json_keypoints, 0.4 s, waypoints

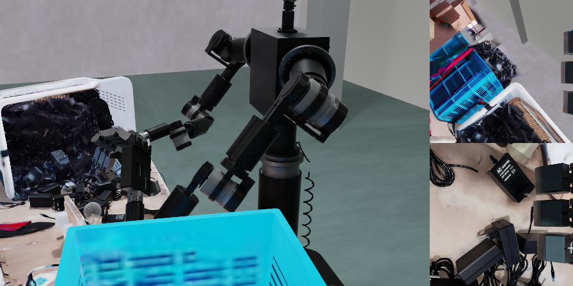R 547 -74 163, -2 -11 -99, -99 12 0, 38, tips -111 -64 132, -105 -107 132, -81 -126 132, -58 -145 125. L 583 183 324, 77 -54 -34, 28 -20 94, 80, tips -112 53 139, -133 143 138, -108 163 138, -83 182 130. Base. Camera 563 1545 887, -20 -92 -34, -98 21 0
{"right": {"points": [549.2, -60.2, 281.9, 576.0, -76.9, 162.6, 518.6, -70.2, 162.7], "thumb": [-111.4, -63.9, 131.7], "index": [-104.7, -107.0, 132.3], "middle": [-81.1, -126.1, 132.4], "ring": [-58.2, -145.0, 125.0]}, "left": {"points": [490.8, 247.8, 365.0, 597.1, 173.4, 371.0, 569.7, 193.3, 277.3], "thumb": [-112.0, 53.0, 139.0], "index": [-133.1, 142.8, 137.5], "middle": [-108.2, 163.0, 137.6], "ring": [-83.2, 181.5, 129.8]}, "base": [0.0, 0.0, 0.000]}

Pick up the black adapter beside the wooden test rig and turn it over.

{"right": {"points": [549.3, -60.3, 281.8, 575.7, -76.8, 162.4, 518.9, -70.2, 162.6], "thumb": [-111.3, -63.7, 131.9], "index": [-104.4, -106.6, 132.2], "middle": [-80.6, -125.5, 132.3], "ring": [-58.0, -144.6, 124.9]}, "left": {"points": [490.7, 247.7, 364.8, 597.0, 173.2, 370.6, 569.7, 193.1, 277.3], "thumb": [-112.2, 52.7, 139.1], "index": [-133.0, 142.6, 137.6], "middle": [-108.0, 162.7, 137.7], "ring": [-83.0, 181.3, 129.9]}, "base": [17.4, 7.6, -0.003]}
